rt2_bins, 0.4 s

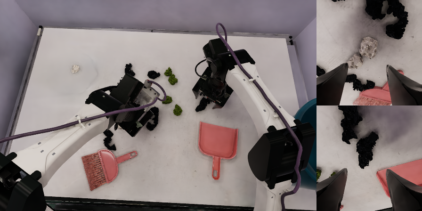R 426 -169 61, 9 -8 -99, -53 -85 2, 64. L 328 105 58, 20 -21 -96, -65 -76 3, 65. Camera 147 2 763, 34 1 -94, 4 -100 1

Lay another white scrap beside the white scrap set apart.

0 128 128 128 129 128 128 59 128 128 129 129 128 128 58
